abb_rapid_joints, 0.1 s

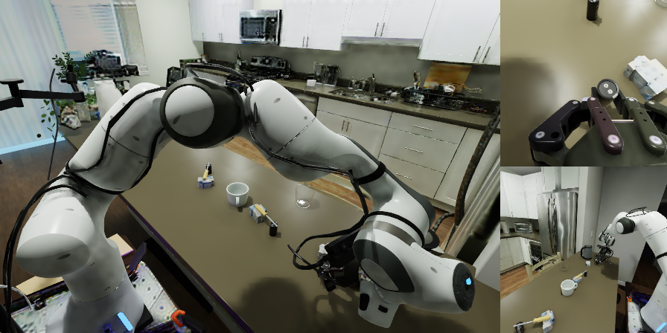R joints -25 43 -32 -97 54 92 24, 450 -337 51, 19 68 -71, 97 -24 3, 29. Camera -17 -497 628, 62 61 -49, 71 -71 2
MoveAbsJ [-24.9,42.9,-32.3,-96.7,53.7,92.0,24.3], vmax, fine, tool0;
g_MoveTo 28.6;

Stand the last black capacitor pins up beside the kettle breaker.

MoveAbsJ [-25.8,46.1,-31.7,-95.4,54.3,92.5,24.1], vmax, fine, tool0;
g_MoveTo 0.0;
